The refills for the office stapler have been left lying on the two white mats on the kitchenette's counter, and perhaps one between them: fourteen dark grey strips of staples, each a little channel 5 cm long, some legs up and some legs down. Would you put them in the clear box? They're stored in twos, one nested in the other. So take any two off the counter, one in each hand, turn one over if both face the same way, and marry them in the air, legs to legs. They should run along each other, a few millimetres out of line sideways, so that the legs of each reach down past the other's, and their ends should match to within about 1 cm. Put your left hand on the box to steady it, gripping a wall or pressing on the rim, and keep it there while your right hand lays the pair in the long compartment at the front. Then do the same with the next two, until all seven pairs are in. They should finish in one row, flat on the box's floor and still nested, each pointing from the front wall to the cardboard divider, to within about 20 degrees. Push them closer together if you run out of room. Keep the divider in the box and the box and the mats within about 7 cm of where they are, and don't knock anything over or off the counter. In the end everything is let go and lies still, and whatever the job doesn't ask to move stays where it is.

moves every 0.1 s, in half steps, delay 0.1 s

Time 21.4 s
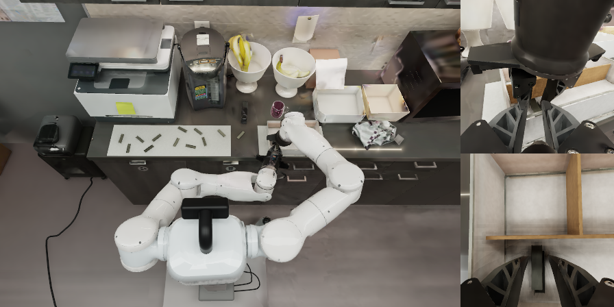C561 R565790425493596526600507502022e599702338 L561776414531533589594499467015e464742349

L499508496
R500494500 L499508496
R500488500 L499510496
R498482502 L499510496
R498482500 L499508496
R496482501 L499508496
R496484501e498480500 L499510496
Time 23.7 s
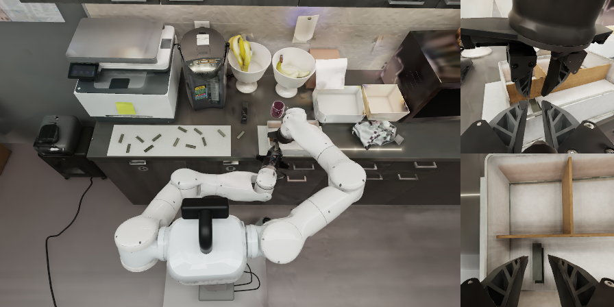C561 R565783425493597525600507502021e599698338 L561776414531533589594500467015e464742350

R490430499 L484470500
R476446499 L458472504
R464464501 L436480507
R460476499 L427490510
R460486499e484474512 L427492510
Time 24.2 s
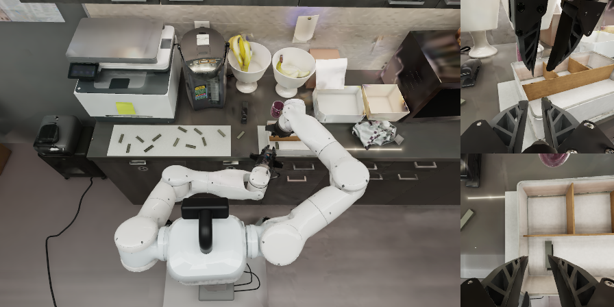C561 R560770425492596526600507502021e598692338 L552773413532535588594500466015e455741352

R456498500e480476515 L424494508
R455502498500496498500 L420496509500498500500
R475502497 L451494509
R473504498 L450494507e455506494
R462504499 L440492504e440506492
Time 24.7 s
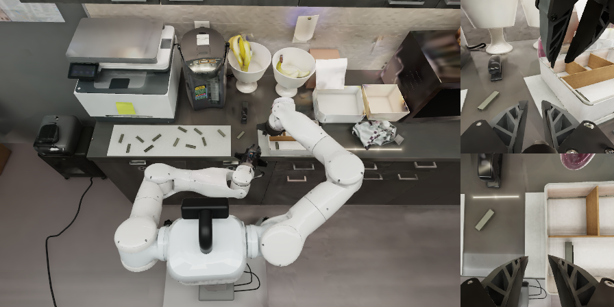C561 R550769425492596526600507503021e593688341 L537774414531536588594500467015e439741354

R449506499500496498500 L424498506500498500500
R471504498 L452496506
R471504498 L452494506500500500505
R462506499500498500500 L440494504500502500505
R449506499 L421494511
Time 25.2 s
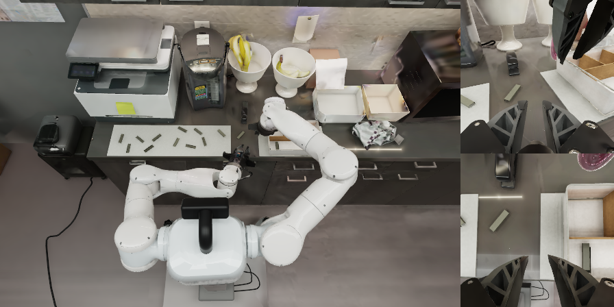C561 R541769425493596526600506504021e589687345 L523775414532538587594499466018e426741352

R471506498 L451492509
R471506498500496498500 L452494506500498502500
R462506499500496498500 L442494504
R451506499500494498500 L422494508498500500500
R474504500 L450494507
